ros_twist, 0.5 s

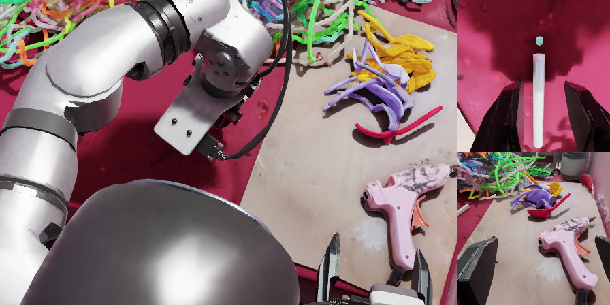R 163 -137 112, 94 17 -29, 18 -98 -2, 80. L 264 94 25, -16 17 -97, 29 95 11, 32. Camera 64 -12 775, 21 8 -97, 35 -94 0

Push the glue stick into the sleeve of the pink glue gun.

right_twist: {linear: {x: 0.000, y: 0.000, z: 0.000}, angular: {x: 0.00, y: 0.00, z: 0.00}}
right_gripper: {position: 0.080}
left_twist: {linear: {x: 0.002, y: 0.002, z: 0.000}, angular: {x: 0.00, y: 0.00, z: 0.01}}
left_gripper: {position: 0.032}
